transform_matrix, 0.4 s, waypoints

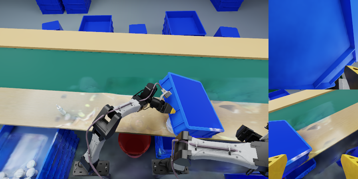R 62 -517 377, 71 -49 -51, -58 -81 -3, 82. L 276 -248 180, -39 -90 -18, -54 6 84, 94. Camera -116 -24 974, 57 -1 -82, -2 -100 -1
right matrix: 0.401 -0.583 0.707 0.062 -0.323 -0.812 -0.487 -0.517 0.857 -0.034 -0.514 0.377; gripper: 0.082
left matrix: 0.749 -0.537 -0.389 0.276 -0.424 0.063 -0.903 -0.248 0.509 0.841 -0.180 0.180; gripper: 0.094

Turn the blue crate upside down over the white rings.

right matrix: 0.401 -0.583 0.707 0.062 -0.322 -0.812 -0.487 -0.517 0.858 -0.033 -0.513 0.377
left matrix: 0.615 -0.684 -0.392 0.266 -0.371 0.187 -0.910 -0.198 0.695 0.705 -0.139 0.208
